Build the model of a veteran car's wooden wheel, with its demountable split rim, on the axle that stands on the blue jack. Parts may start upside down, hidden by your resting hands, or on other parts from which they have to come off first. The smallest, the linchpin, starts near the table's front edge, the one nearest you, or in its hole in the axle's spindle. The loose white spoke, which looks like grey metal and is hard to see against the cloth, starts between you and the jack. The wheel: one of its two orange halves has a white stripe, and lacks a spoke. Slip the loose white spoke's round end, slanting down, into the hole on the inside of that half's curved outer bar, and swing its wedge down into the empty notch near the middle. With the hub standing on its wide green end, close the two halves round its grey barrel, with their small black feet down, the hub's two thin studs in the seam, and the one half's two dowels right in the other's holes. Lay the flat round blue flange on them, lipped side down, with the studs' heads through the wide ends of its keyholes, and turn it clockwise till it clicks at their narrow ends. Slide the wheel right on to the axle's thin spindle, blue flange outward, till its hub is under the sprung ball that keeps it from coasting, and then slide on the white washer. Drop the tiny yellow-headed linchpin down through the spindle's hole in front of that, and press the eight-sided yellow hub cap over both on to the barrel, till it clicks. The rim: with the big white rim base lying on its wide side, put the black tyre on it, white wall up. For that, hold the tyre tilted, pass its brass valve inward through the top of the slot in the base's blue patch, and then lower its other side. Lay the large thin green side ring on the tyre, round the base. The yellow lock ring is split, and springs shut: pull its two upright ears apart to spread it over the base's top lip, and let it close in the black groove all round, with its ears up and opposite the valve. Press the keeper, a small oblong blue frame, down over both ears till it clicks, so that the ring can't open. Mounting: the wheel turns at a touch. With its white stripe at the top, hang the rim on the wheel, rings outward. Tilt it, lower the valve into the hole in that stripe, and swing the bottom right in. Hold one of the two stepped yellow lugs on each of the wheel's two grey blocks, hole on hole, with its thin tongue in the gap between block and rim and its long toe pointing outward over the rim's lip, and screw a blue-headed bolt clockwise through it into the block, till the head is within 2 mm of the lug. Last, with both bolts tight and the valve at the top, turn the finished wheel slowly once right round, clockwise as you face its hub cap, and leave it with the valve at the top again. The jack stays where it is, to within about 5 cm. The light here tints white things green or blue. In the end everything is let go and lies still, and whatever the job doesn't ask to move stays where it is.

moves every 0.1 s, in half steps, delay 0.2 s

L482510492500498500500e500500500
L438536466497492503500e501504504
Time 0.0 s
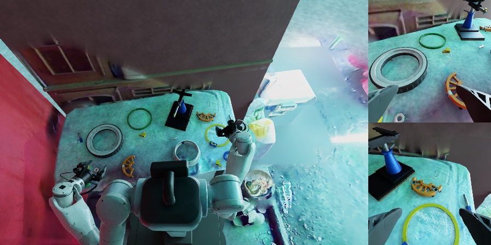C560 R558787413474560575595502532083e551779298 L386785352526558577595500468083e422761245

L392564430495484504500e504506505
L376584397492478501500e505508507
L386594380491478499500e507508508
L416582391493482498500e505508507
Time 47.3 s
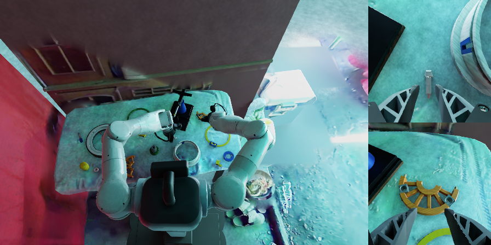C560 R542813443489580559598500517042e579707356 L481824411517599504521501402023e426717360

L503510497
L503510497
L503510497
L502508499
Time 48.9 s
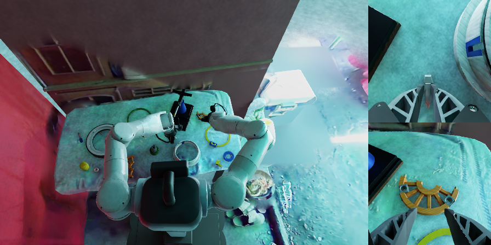C560 R542813443489580559598500517042e579707356 L482829411517599504521500402009e428721360

L501502497497500499494
L500502496497500499494
hold
hold
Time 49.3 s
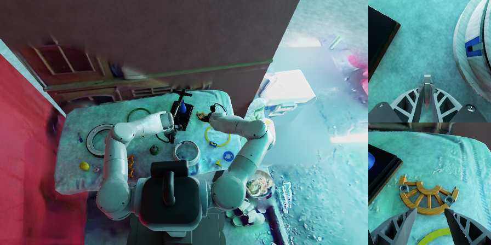C560 R542813443489580559598500517042e579707356 L482829411517598504521500402007e428720360

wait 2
L500472496
L501442491
L503420473
L505416447
L512418429
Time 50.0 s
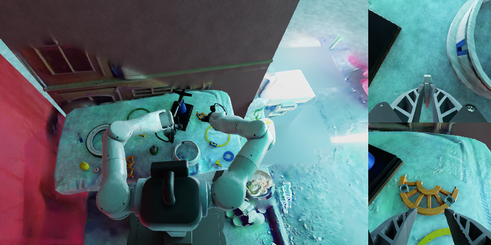C560 R542813443489580559598500517042e579707356 L482822409516599503522500402007e424716359

L514418429
L511420427e466434483
L509420428e472426483
L504420430
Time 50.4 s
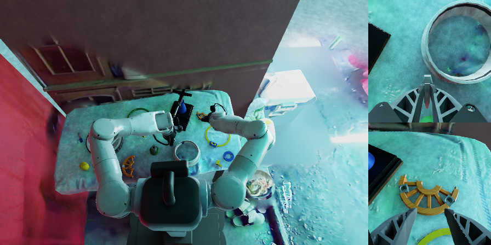C560 R542813443489580559598500517042e579707356 L483805395517599503522499402007e413706356

L503422428
L508452459e488462485
L505484490e505474496
L499498503
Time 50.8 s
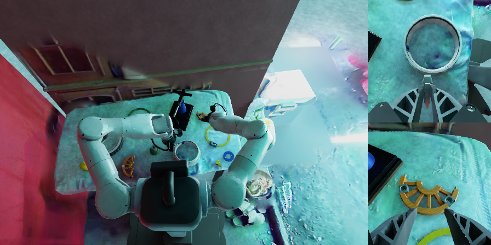C560 R542813443489580559598500517042e579707356 L484790381517599503522499402007e407695352

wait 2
L503498501
hold
L495500504502498499494e497498499
L483508511504496500493e492496495
L461520517504494500493e483494489
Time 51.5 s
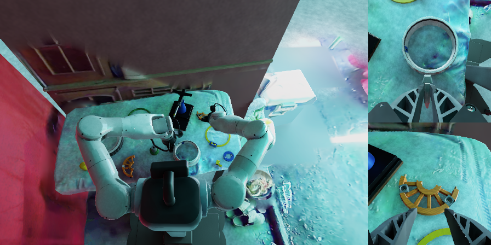C560 R542813443489580559598500517042e579707356 L484789381517598504521500402007e407692352

L440530523506492500493e477490483
L422536525509490501493e468486478
L408540522509488501494e464486473
L395544516510486498493e459484466
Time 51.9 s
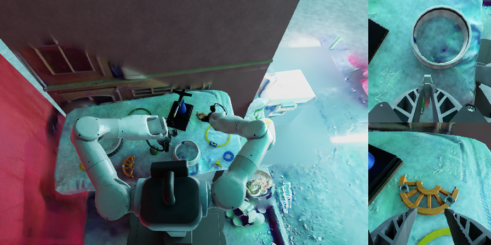C560 R542813443489580559598500517042e579707356 L475794385517598509526504404007e404690349

L386544509509484496494e455484461
L382542498509482495493e453486456
L384540486510482492493e454490451
L388540470507480491493e455492449
